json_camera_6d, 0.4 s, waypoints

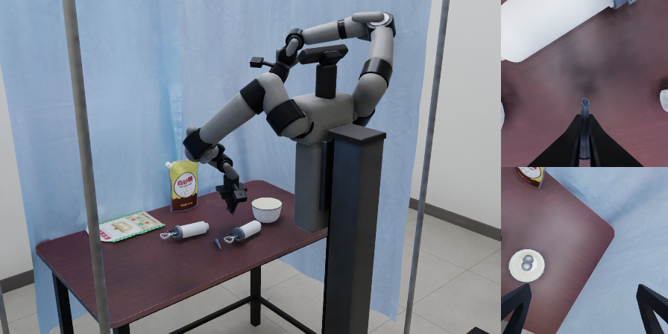R 69 -276 1990, -35 65 68, 28 -62 74, 89. L -69 158 1991, 0 94 35, -93 13 -35, 7. Camera 907, 0 -94 -34
{"right": {"position": [0.069, -0.276, 1.990], "rotation": [-0.893, -0.449, -0.037, 0.280, -0.615, 0.737], "gripper": 0.089}, "left": {"position": [-0.069, 0.158, 1.991], "rotation": [0.370, 0.324, -0.870, -0.929, 0.133, -0.346], "gripper": 0.007}}

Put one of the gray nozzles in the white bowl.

{"right": {"position": [0.069, -0.276, 1.990], "rotation": [-0.893, -0.449, -0.037, 0.280, -0.615, 0.737], "gripper": 0.089}, "left": {"position": [0.039, 0.110, 2.039], "rotation": [0.733, 0.237, -0.638, -0.681, 0.250, -0.688], "gripper": 0.000}}
